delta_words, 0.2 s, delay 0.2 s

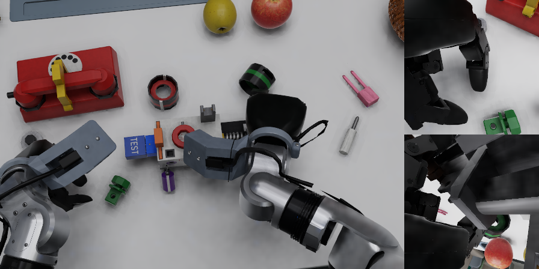R 93 759 270, 8 100 1, -4 -1 100, 70, tips 0 40 130, -2 121 125, -41 42 60. L -179 732 175, 50 83 -26, 29 -45 -85, 30, tips 5 -64 119, 1 -108 125, -40 -49 61. Camera 776, 0 94 34, 100 0 0

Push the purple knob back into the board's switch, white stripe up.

R left 11 up 13 near 2 tipnear 1 ccw 2 tipleft 1 open 13t500498500i499503500 L right 39 up 23 away 1 tipaway 9 cw 15 tipleft 7 open 9i500500500m500500500
